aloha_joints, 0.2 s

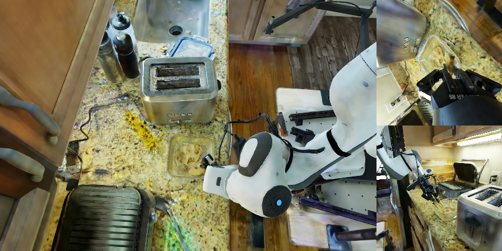R joints -6 -1 32 -147 -61 142 33, 453 123 75, 38 -42 -82, -56 60 -57, 24. Camera 494 360 850, 3 -45 -89, -100 -8 0
[-0.104, -0.016, 0.550, -2.567, -1.056, 2.473, 0.573, 0.27]

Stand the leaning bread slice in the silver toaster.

[-0.104, -0.016, 0.550, -2.567, -1.056, 2.473, 0.574, 0.09]
